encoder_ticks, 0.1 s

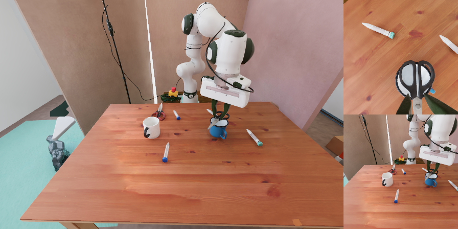R joints 25 8 -22 -107 2 117 -87, 601 41 122, 0 0 -100, 70 71 0, 29. Camera 1112 -184 490, -83 1 -55, 3 100 -4
2327,2143,1803,834,2071,3374,1060,29

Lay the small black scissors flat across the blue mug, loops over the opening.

2327,2147,1802,823,2073,3390,1057,0
